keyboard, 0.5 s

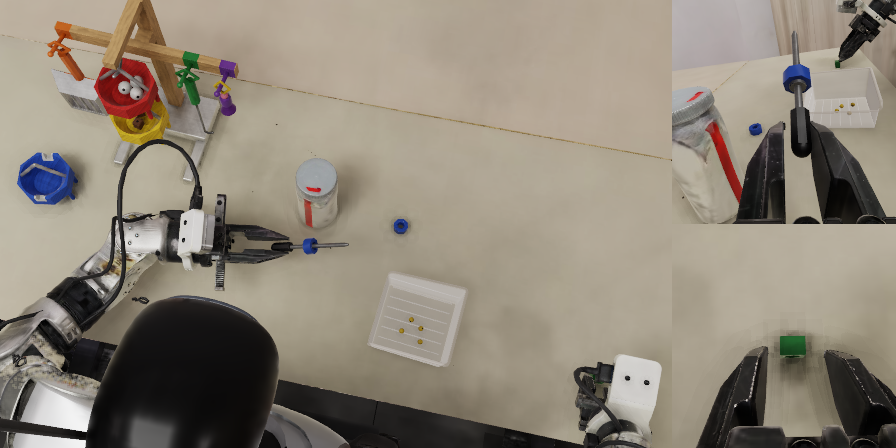R 316 966 155, 16 73 66, 98 -1 -22, 33. L -67 901 308, 100 0 -4, -4 19 -98, 11. Camera 992, 0 94 35, 100 0 0

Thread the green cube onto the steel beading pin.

R> d1 f7 w7 L> x11
